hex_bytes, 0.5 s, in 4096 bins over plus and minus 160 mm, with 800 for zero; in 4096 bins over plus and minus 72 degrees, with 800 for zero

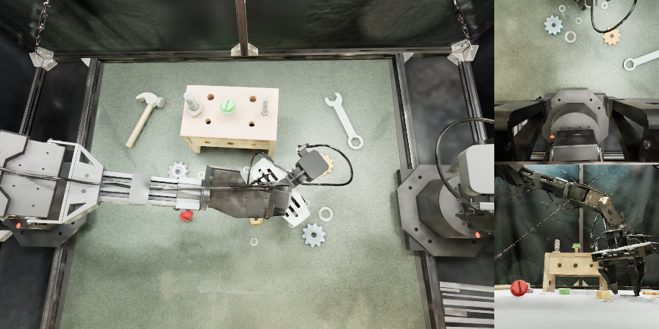R 291 386 54, -20 98 1, 2 -1 100, 58. L 61 632 102, 27 93 25, -62 -3 79, 48. Camera 645, -4 97 25, 100 5 0

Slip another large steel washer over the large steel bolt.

8008008008008008000247FC7F97FE8037FC803A41
